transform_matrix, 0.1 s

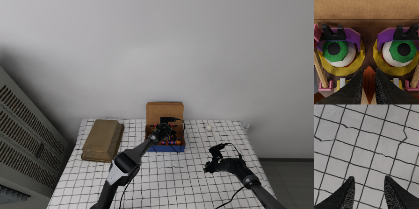R 249 -240 122, 35 15 -93, 39 -92 0, 34. L 452 10 118, 47 -1 -88, 0 -100 1, 14. Camera -67 48 936, 69 1 -73, 1 -100 0
right matrix: 0.853 0.391 0.346 0.249 0.361 -0.920 0.151 -0.240 0.378 -0.003 -0.926 0.122; gripper: 0.034
left matrix: 0.882 -0.004 0.471 0.452 0.001 -1.000 -0.010 0.010 0.471 0.009 -0.882 0.118; gripper: 0.014

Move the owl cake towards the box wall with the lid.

left matrix: 0.881 -0.012 0.473 0.452 -0.007 -1.000 -0.014 0.009 0.473 0.009 -0.881 0.107; gripper: 0.000
